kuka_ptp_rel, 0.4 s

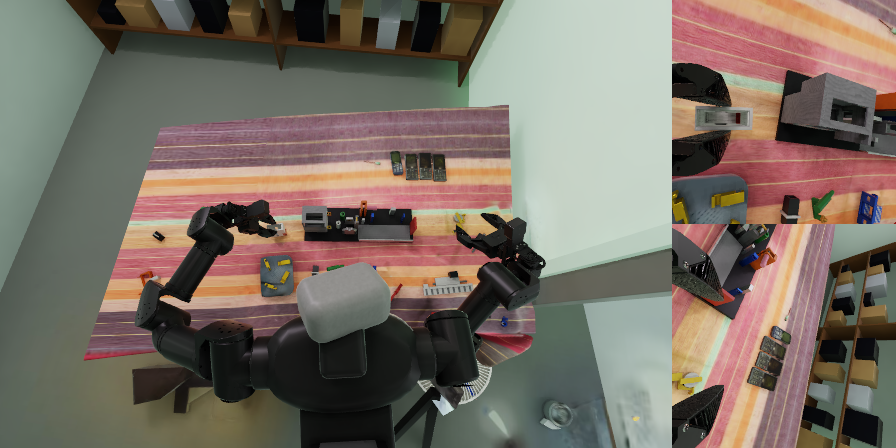R joints 3 -6 -47 -130 31 48 93, 380 -439 249, 76 32 -56, 38 -93 -1, 92. L joints -26 55 -36 -101 2 30 -68, 432 234 101, 4 -49 -87, -100 -9 0, 27. Camera 66 0 1286, 30 0 -96, -5 -100 -2

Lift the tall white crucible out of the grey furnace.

L: PTP_REL {A1 0.29, A2 -0.51, A3 -0.39, A4 1.13, A5 -0.33, A6 -0.97, A7 0.58}
L: GRIP(0.5)
